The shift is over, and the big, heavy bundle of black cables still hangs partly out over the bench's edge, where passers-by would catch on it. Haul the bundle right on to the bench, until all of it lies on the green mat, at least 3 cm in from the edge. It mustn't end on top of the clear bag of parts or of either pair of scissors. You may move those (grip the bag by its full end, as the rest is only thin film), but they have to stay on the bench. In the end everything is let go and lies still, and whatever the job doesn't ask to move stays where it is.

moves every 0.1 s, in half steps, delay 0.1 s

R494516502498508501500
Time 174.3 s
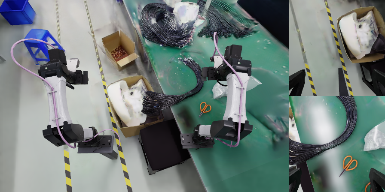C563 R585670368498589546600502501090 L407671364498590544600500505090

R490532503495518504500
R482556507495530507500
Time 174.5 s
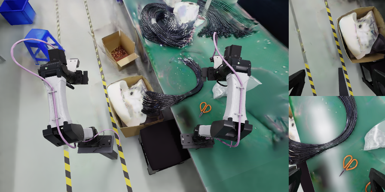C563 R584672368498590544600502500090 L407671364498590544600500505090

R479564515498542510500
R487542516502536506500
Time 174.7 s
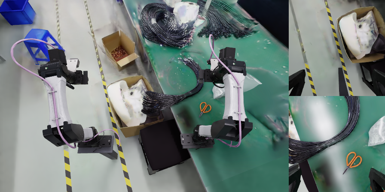C563 R582678367499592539600504494090 L407671364498590544600500505090

R489538522505542506500
R488544526505548506500
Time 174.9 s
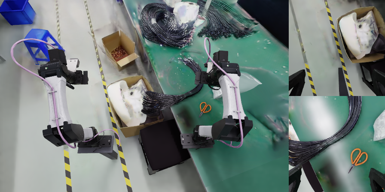C563 R580684367500593537599506485090 L407671364498590544600500505090

R488540520505540506500
R487546521504542507500
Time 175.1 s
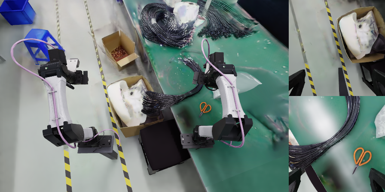C563 R579688368502594535597507476090 L407671364498590544600500505090

R488552526504548507500
R488544523502538506500
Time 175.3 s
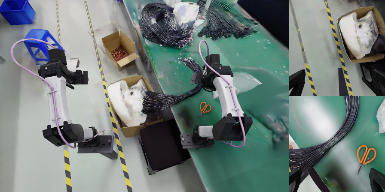C563 R577692368504594534594508467090 L407671364498590544600500505090

R487552521499542506500
R485556526501546507500
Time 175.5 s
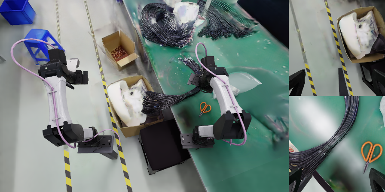C563 R576697369505595531591509459090 L407671364498590544600500505090

R488548520501538504500
R487556521499542506500
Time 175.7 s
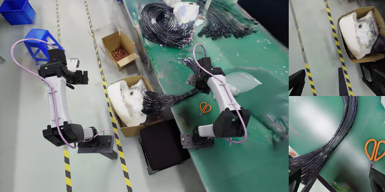C563 R574704370506596528585510448090 L407671364498590544600500505090

R485560523501546507500
R485548520501538504500
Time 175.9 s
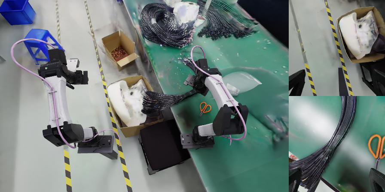C563 R573707371507596527581510442090 L407671364498590544600500505090

R484556518499542506500
R482560522499546506500
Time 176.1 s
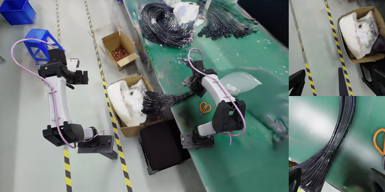C563 R571712371508597524575510435090 L407671364498590544600500505090

R487550519499538506500
R486560514497540505500
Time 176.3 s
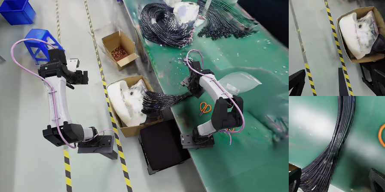C563 R570717372508597521568510428090 L407671364498590544600500505090

R487562516499544506500
R487554513499536506500
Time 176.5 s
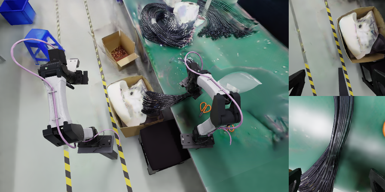C563 R569721373508598519561510422090 L407671364498590544600500505090

R492562509498536504500
R495556509499534506500
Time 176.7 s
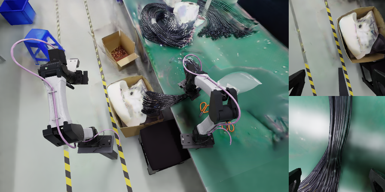C563 R568727373509598516554509416090 L407671364498590544600500505090

R495558509499532506500
R495550507498524504500
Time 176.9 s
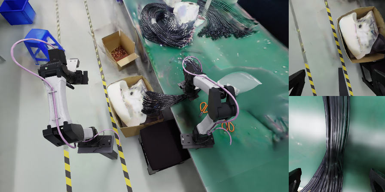C563 R568731373509599515547509412090 L407671364498590544600500505090

R495540507501516504500
R495532507503510503500
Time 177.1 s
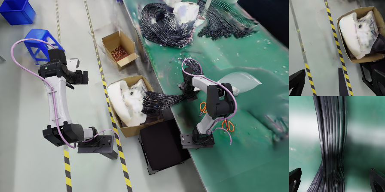C563 R568735374509599513542509410090 L407671364498590544600500505090

R497530503501506502500
R497528503
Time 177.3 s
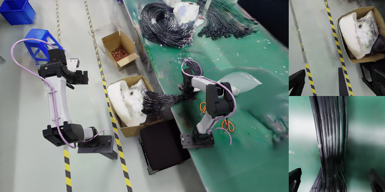C563 R568738374509599514540510409090 L407671364498590544600500505090

R498524501
R497524500
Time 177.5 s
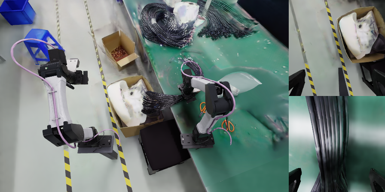C563 R568740374508599514539510408090 L407671364498590544600500505090

R497522500
R499524498
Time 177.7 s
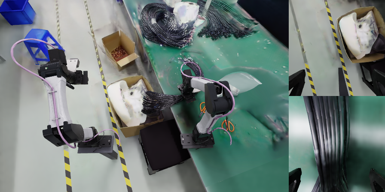C563 R568741374508599514539510408090 L407671364498590544600500505090

R497518497
R497512497
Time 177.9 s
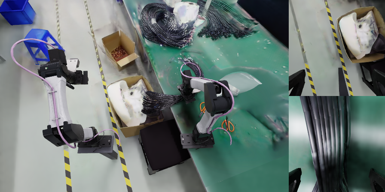C563 R568742374508599514539510408090 L407671364498590544600500505090

R497508497
R497506497
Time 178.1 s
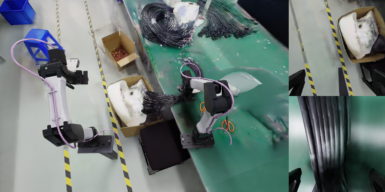C563 R568743375508599515539510408090 L407671364498590544600500505090

R499506496
R498506494
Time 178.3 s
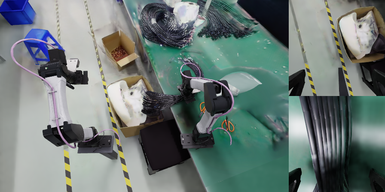C563 R568743375508598515539511408090 L407671364498590544600500505090

R498506494
R499504496
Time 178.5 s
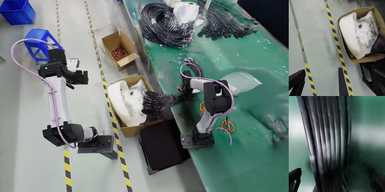C563 R568743375508599515538510408090 L407671364498590544600500505090

R499502496
hold
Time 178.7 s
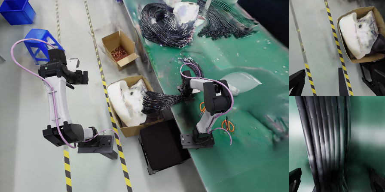C563 R567743374508599514538510408090 L407671364498590544600500505090

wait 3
R500500497500500500460
R500500500500500500460
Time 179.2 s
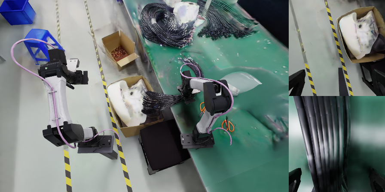C563 R567743374508599514538510408070 L407671364498590544600500505090

R500500500500500500460
R500498503500500500460
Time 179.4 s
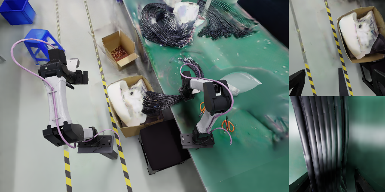C563 R567744374508599515538510408046 L407671364498590544600500505090

R502498496499500498460
R503500495497500500466
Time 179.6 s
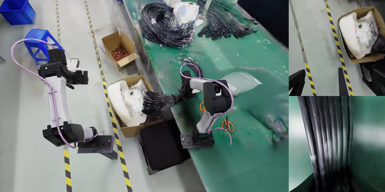C563 R567743375508598516538511408034 L407671364498590544600500505090

R503500495497500500468
R502500496497498500468
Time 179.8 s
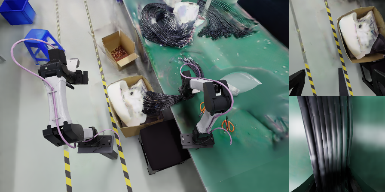C563 R567743375508598516538512408033 L407671364498590544600500505090

R502498496497498500469
R513482500497500500490
R521464503
R535436510499502498490
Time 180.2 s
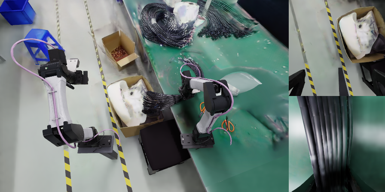C563 R567743375507599515537511408032 L407671364498590544600500505090

R552410516499504496490
R573396528502508493490
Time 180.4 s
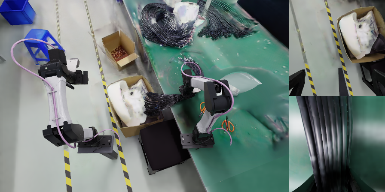C563 R568740375505599510537508407032 L407671364498590544600500505090

R585386544509510492490
R598394562515514490490
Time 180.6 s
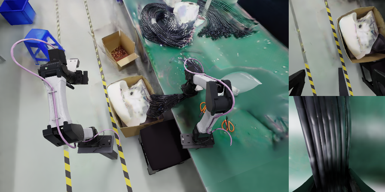C563 R572735374503600504537503407031 L407671364498590544600500505090

R601402575519518489490
R598416575523518481490
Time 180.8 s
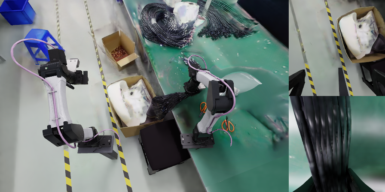C563 R573733374500600502536502407030 L407671364498590544600500505090

R591428578527516480490
R583438587529514481490
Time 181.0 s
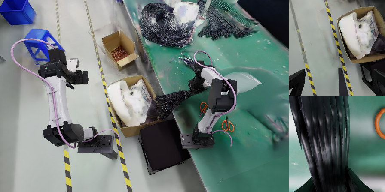C563 R579729375501600499533499406029 L407671364498590544600500505090

R598434603532518482490
R595436603534518482490
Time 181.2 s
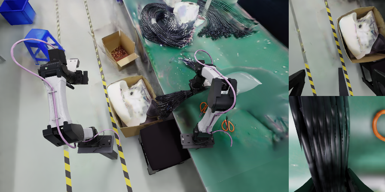C563 R580729376501600496533496406029 L407671364498590544600500505090

R586436598540516480490
R585434603545514476490
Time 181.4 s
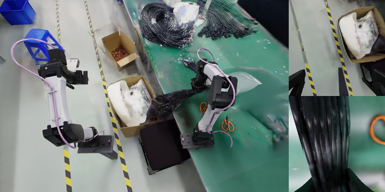C563 R583728377499600493531494405029 L407671364498590544600500505090

R601432616544518474490
R596434613542518476490
